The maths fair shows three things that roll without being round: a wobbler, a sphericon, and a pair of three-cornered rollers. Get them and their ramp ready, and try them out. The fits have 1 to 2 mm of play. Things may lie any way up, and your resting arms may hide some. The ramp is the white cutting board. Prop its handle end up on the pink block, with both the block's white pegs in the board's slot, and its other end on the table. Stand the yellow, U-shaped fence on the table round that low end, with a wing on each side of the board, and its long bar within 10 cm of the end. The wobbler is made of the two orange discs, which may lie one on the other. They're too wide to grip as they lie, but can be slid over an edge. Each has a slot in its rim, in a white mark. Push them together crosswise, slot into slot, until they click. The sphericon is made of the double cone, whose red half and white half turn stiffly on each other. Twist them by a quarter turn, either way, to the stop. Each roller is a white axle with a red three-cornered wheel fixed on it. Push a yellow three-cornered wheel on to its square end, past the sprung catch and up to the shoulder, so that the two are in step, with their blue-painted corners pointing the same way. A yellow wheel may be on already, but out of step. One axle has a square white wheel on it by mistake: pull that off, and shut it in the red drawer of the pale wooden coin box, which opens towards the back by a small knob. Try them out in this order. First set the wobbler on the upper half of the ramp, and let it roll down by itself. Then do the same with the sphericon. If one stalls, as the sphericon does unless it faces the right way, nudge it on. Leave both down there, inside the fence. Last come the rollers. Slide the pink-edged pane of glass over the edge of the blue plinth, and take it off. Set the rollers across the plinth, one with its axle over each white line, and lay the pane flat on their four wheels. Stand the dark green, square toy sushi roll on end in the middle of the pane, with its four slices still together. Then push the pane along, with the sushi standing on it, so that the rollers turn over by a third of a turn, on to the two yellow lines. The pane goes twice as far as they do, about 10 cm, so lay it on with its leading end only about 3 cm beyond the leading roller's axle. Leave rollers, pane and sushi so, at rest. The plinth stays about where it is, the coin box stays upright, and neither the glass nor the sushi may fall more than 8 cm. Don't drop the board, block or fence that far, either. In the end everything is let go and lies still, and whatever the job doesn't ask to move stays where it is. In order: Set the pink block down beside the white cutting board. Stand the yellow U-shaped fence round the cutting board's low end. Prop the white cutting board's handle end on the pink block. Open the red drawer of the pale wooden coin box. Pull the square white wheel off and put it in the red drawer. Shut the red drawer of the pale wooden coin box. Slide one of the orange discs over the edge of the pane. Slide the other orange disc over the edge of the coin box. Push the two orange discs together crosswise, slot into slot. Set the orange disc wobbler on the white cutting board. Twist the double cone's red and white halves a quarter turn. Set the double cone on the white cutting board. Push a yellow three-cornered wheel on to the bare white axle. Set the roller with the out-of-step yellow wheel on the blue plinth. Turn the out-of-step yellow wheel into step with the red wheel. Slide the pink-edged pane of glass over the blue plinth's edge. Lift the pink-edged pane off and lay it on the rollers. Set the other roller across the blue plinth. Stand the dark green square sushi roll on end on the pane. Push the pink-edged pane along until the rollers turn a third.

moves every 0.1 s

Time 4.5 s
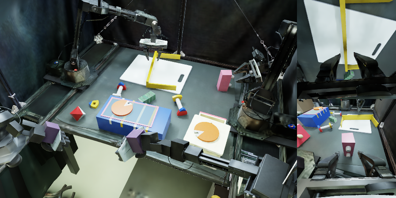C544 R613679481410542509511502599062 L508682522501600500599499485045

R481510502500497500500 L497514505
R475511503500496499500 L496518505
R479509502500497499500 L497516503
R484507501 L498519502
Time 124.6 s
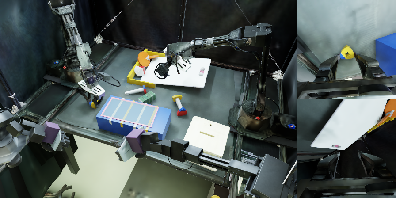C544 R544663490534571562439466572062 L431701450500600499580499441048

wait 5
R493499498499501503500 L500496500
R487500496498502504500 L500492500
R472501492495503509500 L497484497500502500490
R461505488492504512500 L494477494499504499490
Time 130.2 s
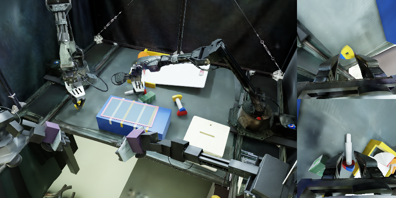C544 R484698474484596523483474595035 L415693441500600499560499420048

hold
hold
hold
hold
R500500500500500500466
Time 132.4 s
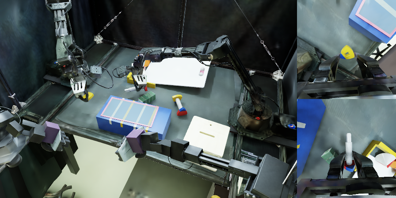C544 R485689469479598501476494597020 L430678442521597515523510403048

R500465480469492515490 L550458504518527484490
R500467477467492515490 L551458504517527484490
R502470474466491515490 L551457504517528484490
R501470473465491515490 L551457503517528483490
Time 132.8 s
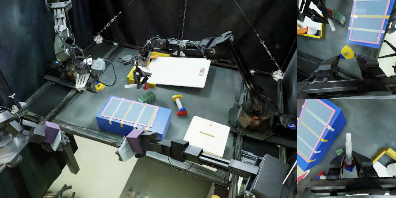C544 R486679462465585461464526590020 L446664444545586522490530405048

R501470473465490515490 L551455503517528483490
R502474473465490514490 L550457502515526484490
R501475474465490514490 L549459503513525484490
R501477476466490513490 L544473503509518488490
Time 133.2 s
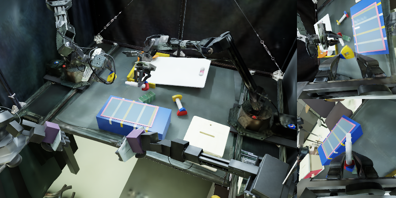C544 R487671454460560431450550571020 L461653445564574520468549419048

R502477477467490513490 L538485504506513491490
R502482483475492510490 L527497505503506494490
R501486488482494508490 L518503506502502497490
R500490494490496505490 L509504504
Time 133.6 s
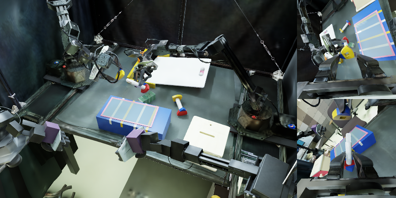C544 R488665448462529412438563547020 L471649446572568515463555425048

R500494498495498503490 L505502503
R500497500498499502490 L504502503
R500498500 L503502503
L503502503
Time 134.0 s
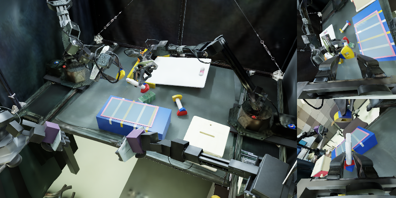C544 R488664448463527411437563546020 L471650446572568515463555425048

L503502503
L503502503
L502501502
hold
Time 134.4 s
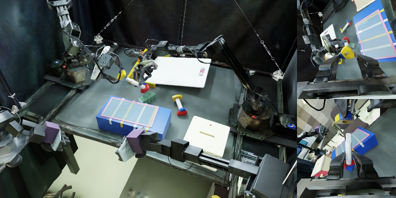C544 R488664448463526411436563545020 L472650446572568516464556426048

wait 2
L499502500499500499490
L499503501
L500505502498499498490
L500506501498498498490
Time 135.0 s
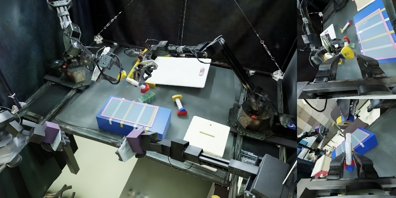C544 R488664448463526411436563545020 L472652447573567516465556425048

L502506501
L504507501
L504506501
L505505502
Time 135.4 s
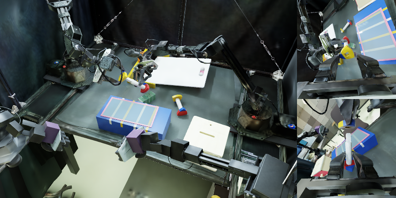C544 R488664448463526411436563545020 L473654447573566516466556425048

L505505501
L504504501
L504503501
L503503501
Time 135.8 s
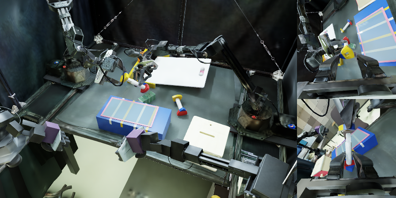C544 R488664448463526411436563545020 L475655448573566516466556425048

L502502500
hold
hold
hold
hold
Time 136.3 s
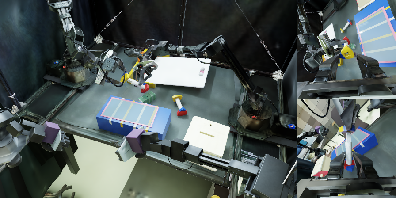C544 R488664448463526411436563545020 L475655448573566516466556425048

L500500500499499499490
hold
hold
hold
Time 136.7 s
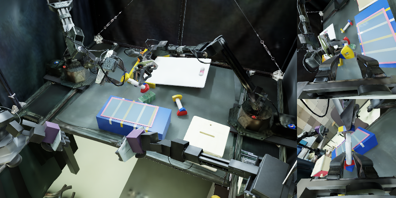C544 R488664448463526411436563545020 L475655448574566516467556424048

L501501501
L502502501
L504504502
L506505502
L506505502
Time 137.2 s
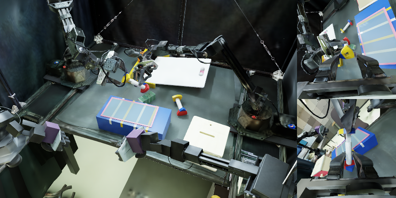C544 R488664448463526411436563545020 L476656448574566516467556424048

L505504502
L504504501
L504502502
L503501501
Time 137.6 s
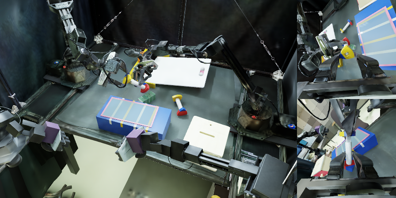C544 R488664448463526411436563545020 L477658448573566516467556424048

L502500501
L502499501
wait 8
L502501501
L503502501
L506505501
L508507502499500500490
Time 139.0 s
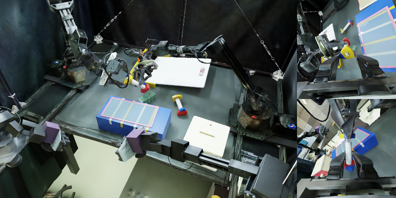C544 R488664448463526411436563544020 L479658448574566516467556424048

L509508502
L508508501
L506506501
L505505501
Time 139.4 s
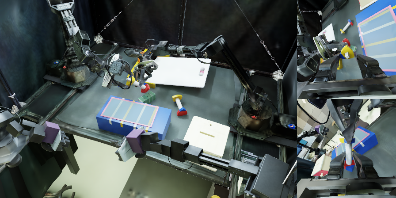C544 R488665448464527411436563545020 L481661449574566516467555423048

L505505502
R498498500 L504504502
R498497500 L504503502
R498497500 L501500501
R497497500 L498497501
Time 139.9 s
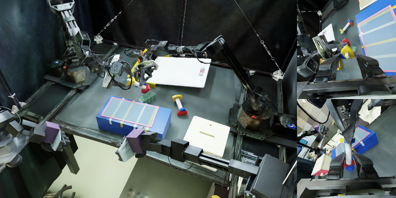C544 R489665448464527411436563544020 L481661449574566516467555423048

R497497500 L499497501
R498497500 L499497500
R498497499 L499498499
R498497499 L499498499
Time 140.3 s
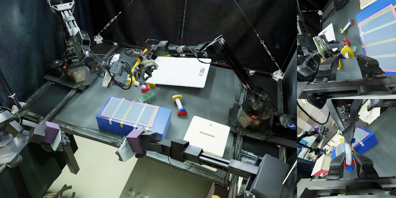C544 R489665448464527411436563545020 L481661449574566517468556424048

R499499498
R498499498
R498499498
R498499498
R499499498
R498498498
R498499498
R498499498
R498498498
R498498498 L500499499499500500515
R499498499 L500499499499500500515
L500499499499500500513
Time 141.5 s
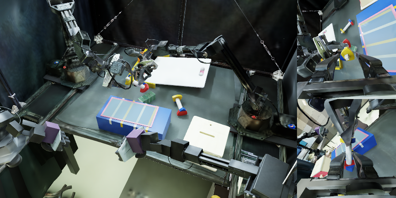C544 R487664448462525411436563545020 L481661449574566516468556423061

R502501499 L499499498
R502502499 L498499498
R503501499 L498499498
R502501499 L498499498
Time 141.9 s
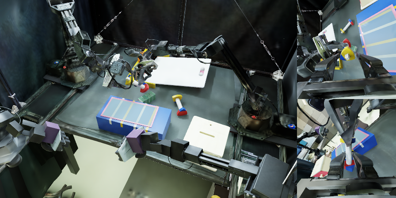C544 R488664448462526411436563545020 L481661449574566517468555423062

L494495497
L490491496
L478482494
L469475491500503500500
